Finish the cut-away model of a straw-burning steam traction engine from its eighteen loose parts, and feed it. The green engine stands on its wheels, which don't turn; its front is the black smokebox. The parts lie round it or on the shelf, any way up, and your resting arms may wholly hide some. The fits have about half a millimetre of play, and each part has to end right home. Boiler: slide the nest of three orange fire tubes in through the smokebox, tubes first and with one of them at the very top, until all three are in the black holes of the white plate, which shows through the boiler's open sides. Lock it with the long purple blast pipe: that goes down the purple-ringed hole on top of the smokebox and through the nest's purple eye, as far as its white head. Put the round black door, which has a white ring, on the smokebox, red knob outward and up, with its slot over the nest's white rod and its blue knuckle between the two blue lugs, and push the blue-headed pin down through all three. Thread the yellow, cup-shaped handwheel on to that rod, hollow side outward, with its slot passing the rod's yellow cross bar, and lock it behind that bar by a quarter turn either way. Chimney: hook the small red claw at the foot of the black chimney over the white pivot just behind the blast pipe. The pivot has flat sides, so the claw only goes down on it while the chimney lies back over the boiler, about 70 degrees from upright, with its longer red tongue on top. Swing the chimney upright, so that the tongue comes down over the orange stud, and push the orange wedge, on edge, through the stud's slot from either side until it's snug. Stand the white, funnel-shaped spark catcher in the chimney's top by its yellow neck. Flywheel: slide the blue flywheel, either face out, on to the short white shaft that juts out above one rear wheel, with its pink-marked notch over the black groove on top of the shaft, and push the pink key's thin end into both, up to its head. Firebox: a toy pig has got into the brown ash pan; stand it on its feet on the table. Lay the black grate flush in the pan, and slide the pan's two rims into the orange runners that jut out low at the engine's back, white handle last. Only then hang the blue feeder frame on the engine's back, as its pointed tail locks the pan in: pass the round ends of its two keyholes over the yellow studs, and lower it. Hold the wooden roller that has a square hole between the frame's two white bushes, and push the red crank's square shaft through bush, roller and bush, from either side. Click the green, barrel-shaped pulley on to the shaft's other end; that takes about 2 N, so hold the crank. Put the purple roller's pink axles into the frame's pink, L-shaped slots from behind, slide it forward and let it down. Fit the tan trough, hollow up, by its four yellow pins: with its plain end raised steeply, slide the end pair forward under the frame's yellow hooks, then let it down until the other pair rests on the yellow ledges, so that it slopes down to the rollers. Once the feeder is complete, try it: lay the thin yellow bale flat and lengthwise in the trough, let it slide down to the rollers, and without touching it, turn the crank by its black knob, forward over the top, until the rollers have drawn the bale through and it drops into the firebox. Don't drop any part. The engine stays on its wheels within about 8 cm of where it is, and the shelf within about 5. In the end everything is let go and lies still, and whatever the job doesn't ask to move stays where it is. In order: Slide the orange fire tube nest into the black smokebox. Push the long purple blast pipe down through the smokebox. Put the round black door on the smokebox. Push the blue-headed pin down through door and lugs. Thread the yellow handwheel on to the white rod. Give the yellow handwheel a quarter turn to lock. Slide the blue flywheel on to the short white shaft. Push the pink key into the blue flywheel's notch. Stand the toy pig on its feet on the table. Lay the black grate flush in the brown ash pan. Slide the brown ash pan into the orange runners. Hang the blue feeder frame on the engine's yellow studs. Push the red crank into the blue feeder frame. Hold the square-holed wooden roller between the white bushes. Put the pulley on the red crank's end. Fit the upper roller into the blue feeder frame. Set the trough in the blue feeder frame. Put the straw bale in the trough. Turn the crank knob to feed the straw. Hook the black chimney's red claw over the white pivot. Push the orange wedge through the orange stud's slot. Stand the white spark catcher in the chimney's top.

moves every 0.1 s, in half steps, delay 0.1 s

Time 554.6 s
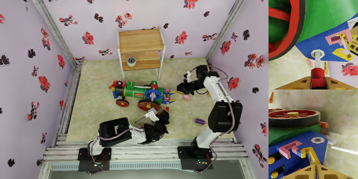C558 R564699372432572514571569490000 L546709345540513591547412492013

R503502498 L504492500505498541490
R503502498 L503488498508498544490
R503502498 L503490494507500547490
R503502498 L502488492505500548490
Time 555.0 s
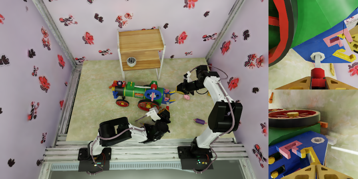C558 R564699372432572514571569490000 L546708346538516591558419490013

R503502498 L502488492506500550490
R503502498 L502488492505500553490
R503502498 L500490493506500550490
R502502496 L498490497505500548490
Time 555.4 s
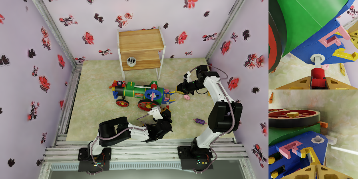C558 R564699372432572514571569490000 L547708347534519592571430489013

R504502495 L499490498505502544490
R504502495 L499490498504502542490
R504502495 L497492495503502533490
R502502496 L497492490502500527490
